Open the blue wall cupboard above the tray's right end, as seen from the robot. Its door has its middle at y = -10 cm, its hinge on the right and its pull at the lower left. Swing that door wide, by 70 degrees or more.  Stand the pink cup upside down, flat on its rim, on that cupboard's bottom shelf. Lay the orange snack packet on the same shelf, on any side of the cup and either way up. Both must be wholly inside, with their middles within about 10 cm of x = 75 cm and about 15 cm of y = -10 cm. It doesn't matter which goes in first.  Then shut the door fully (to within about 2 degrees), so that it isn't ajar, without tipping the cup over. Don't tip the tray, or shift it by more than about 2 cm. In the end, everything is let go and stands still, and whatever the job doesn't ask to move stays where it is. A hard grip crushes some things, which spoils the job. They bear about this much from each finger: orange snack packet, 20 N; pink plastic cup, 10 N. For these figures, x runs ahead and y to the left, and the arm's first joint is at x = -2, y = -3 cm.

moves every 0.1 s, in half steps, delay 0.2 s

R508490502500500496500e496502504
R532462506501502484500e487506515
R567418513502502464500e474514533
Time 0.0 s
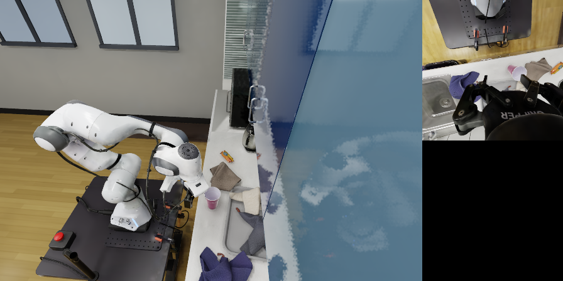C541 R483707389497599515521486597088e370614405

R603360521503504442500e457524558
R623300524500504422500e442536585
R626248528495504408500e435548607
R583304518495502430500e448542587
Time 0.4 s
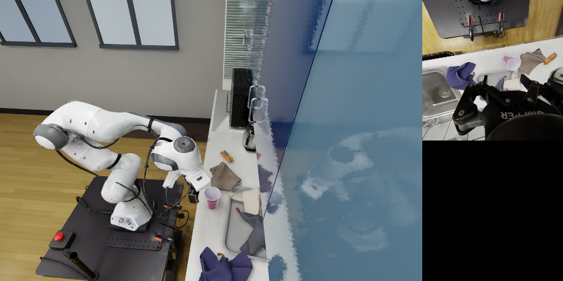C541 R497692392519597516519480596088e367616410

R571284523488502426500e453550598
R566260533482502419500e460558614
R566220547473504407500e471568636
R538290538477504431500e481556609
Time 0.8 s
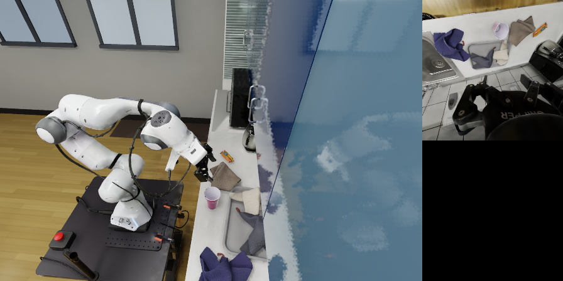C541 R511659397557581513512476596088e360622423

R522296549473506433500e490564617
R515304557469506433500e502568616
R513300567465506432500e514572621
R506322572465508440500e522572619
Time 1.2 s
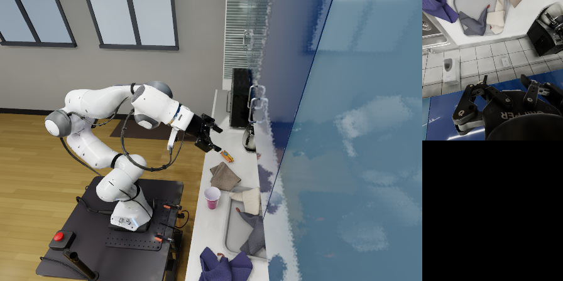C541 R516625405584555503507484598088e357631439

R501362564468508454500e525564603
R500408542476506467500e524548575
R501448520485504481500e518528547
R502470502489502489500
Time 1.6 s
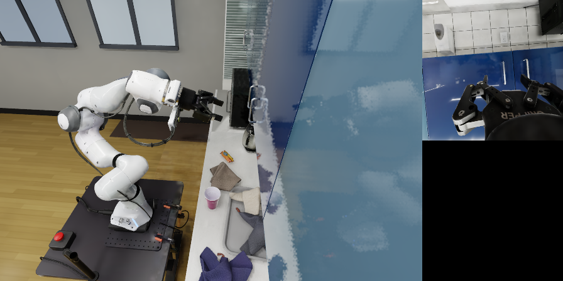C541 R517603416595531494507496600088e358639451

R504482496494502494500
R504484496496500494500
R506486498496500496500
R504486498
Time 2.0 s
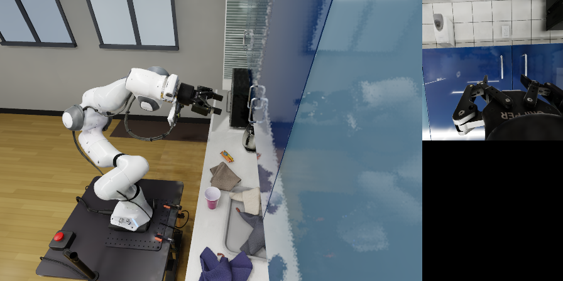C541 R517601417596528492508498600088e359641455

R504488498
R504492500
R504496502
hold
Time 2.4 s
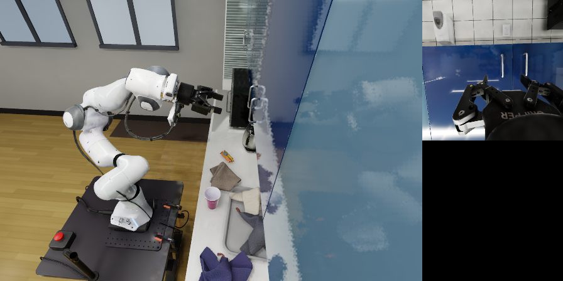C541 R517599416596527492508500600088e360641456

hold
hold
hold
hold
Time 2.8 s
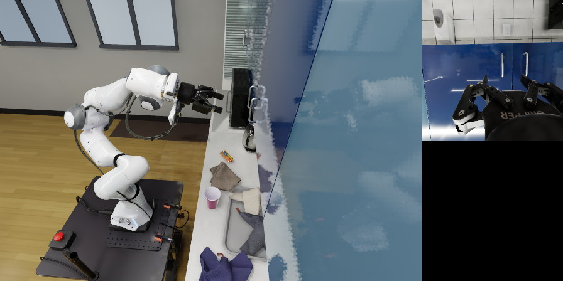C541 R517599417596526492508500600088e360641456

R518506503500500502460
R536512506500500506460
R569522509502500510460
R596528507503500512462
R610528505505500512471
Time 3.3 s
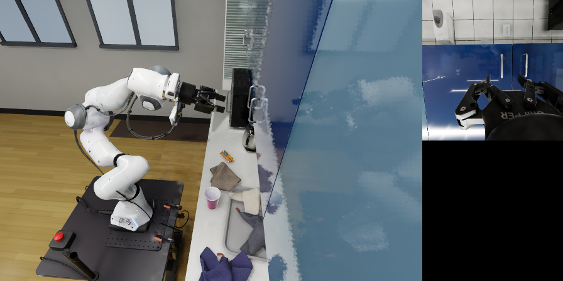C541 R520601418596528492508501600066e363640456

R614524502504500510481
R606514501506500508490
R596508499506498504500
R576502502506498502500
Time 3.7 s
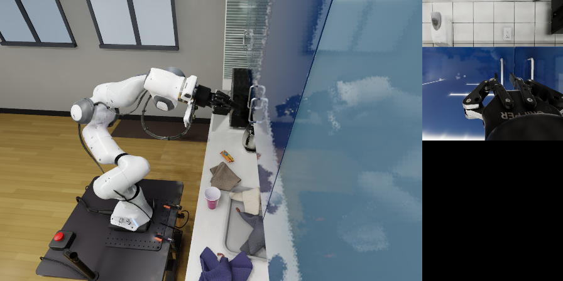C541 R534606418594533491509502600037e372633456

R558498503
R536496506
R520494507
R510494508502498500463
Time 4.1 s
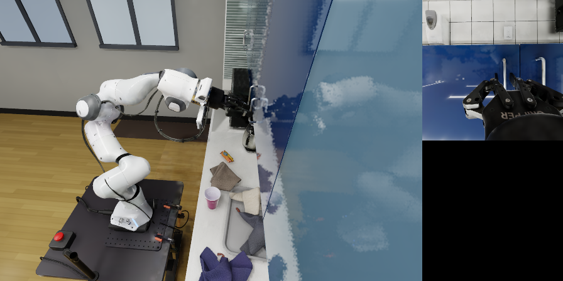C541 R544607417593534491509501600037e379628454

R506496508502500500463
R504498506502500500467
R504500504502500500476
R502502500502502500485
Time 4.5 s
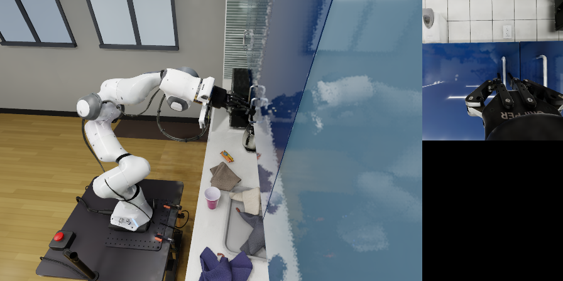C541 R545606418594534492508500600015e381626453

R496502504502500502492
R496502504502500500492
R496502504502500502492
R496502504
R496502504
R496502504
R496502504
R496502504
R496502504
R496502504
R496502504
R496502504
R496502504
R496502504
R496502504
R486502505
R474502505
R450502504
R426502502
R392502497
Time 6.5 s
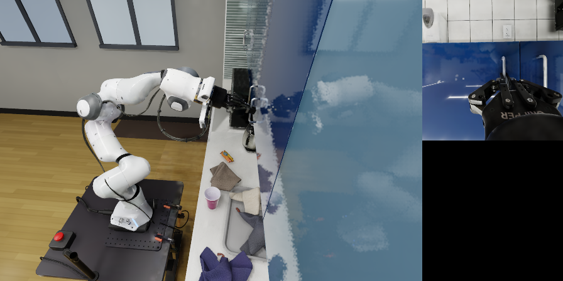C541 R544606418594534492508500600008e379627453

R367502492
R343502484
R329502474
R320502463
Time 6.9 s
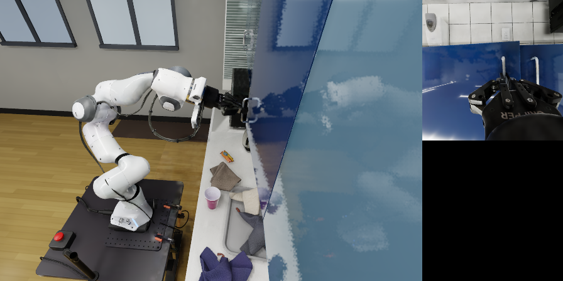C541 R533606417593535494507498600008e371632454

R317502453496500498492
R323502441496496498492
R327502434496490498492
R334502424498486498492
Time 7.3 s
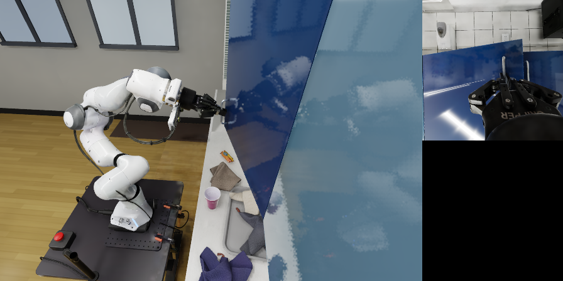C541 R512606412593536495506499600008e357643455

R342502418498484496492
R351502409498482496492
R359502403498480496492
R369502396498478498492
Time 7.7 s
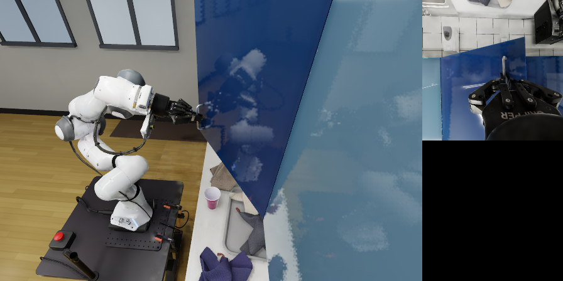C541 R490606402593535503498499600008e346652450

R377504392498476498492
R388504387498476498492
R396504385498474500492
R408504382498472502492
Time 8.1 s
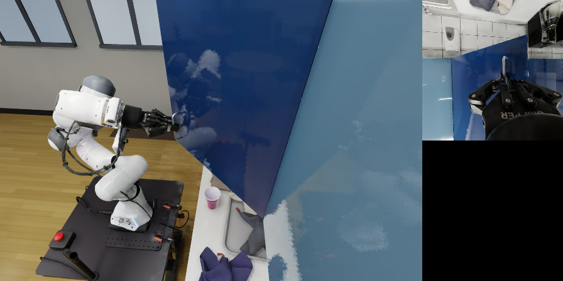C541 R472606387593533512487500599008e339655443

R416504380500468504492
R426504377500464506492
R432504373500464506492
R439504367498462508492
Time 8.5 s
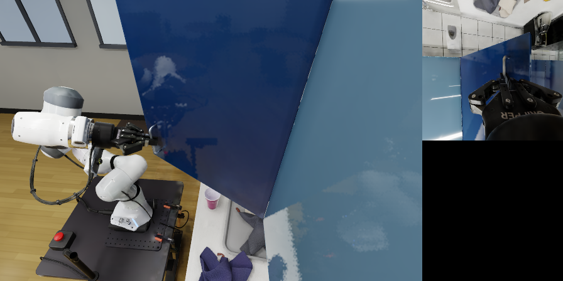C541 R459606368592531523476500597008e335652431

R445506363498462508492
R455506366498464508492
R464506370498466508492
R472506385498470508492
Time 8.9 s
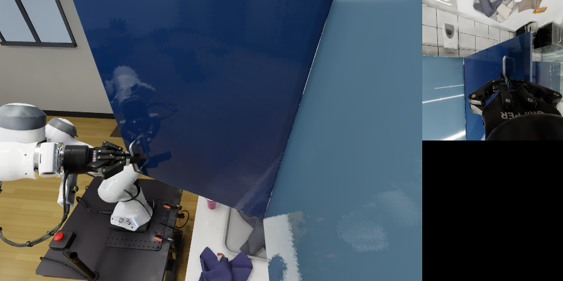C541 R451606349587531537461500592008e335645412

R481506399498474508492
R486506421496478508492
R491506438496482506492
R494506462498488506492
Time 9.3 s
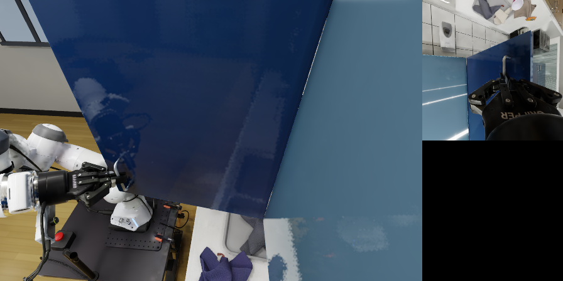C541 R448606334582531548450500586008e338640395

R495506478498492506492
R498506490498494506492
R498506494498494506492
R498506496498494504492
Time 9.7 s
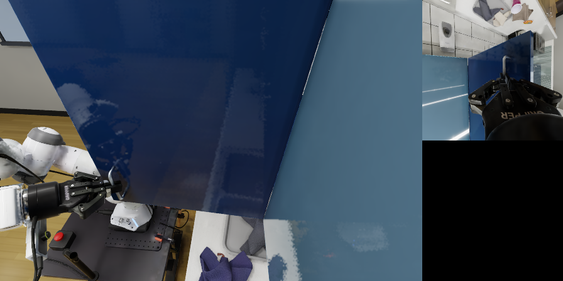C541 R448606330581532550447501585008e341638389

R498506496500494504492
R498506498500494504492
R498506500
R498506502
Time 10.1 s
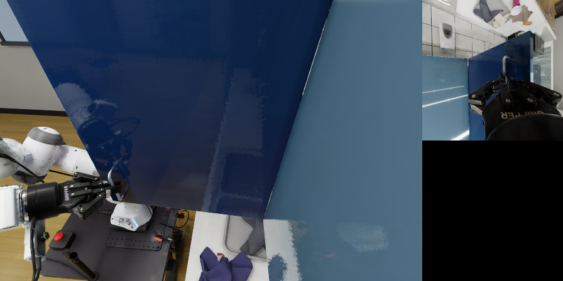C541 R448606329580534550447500585008e342637388

R498506504
R498504504
R498504504
R498504504
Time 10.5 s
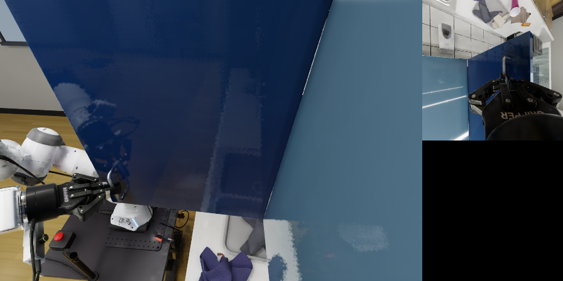C541 R448606329579534551445500584008e342637387

R498504504500500500521
R498504504500500500521
R498504504500500500520
R502504502500502500511
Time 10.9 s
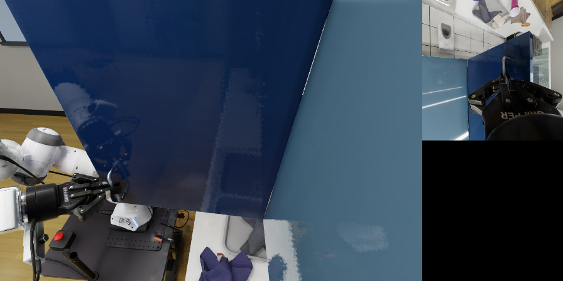C541 R447606329578535552445500583018e342637387

R502506500
R502506500
R502506500
R502506500
